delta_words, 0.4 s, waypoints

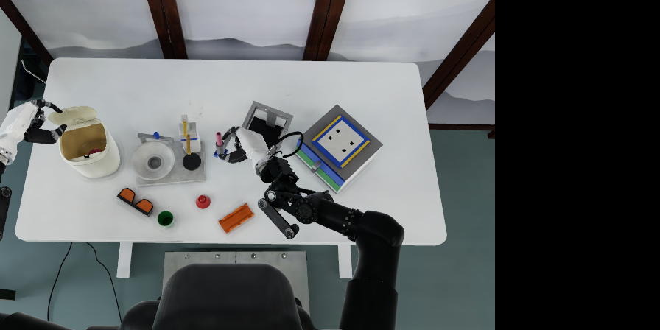R -57 1021 445, -93 34 13, 13 -1 99, 43, tips -55 120 178, -61 184 194, -61 125 142, -81 131 131, -100 135 121. L -438 886 459, 76 50 42, -31 -29 91, 29, tips 44 109 194, 51 167 207, 49 121 147, 71 121 140, 92 120 134. Camera 1165, 1 93 36, 100 -1 0

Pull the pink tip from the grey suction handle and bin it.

R left 5 up 1 away 1 tipaway 0 open 6t500500500i500500500 L right 0 tipaway 0 open 6t500501500i500499500
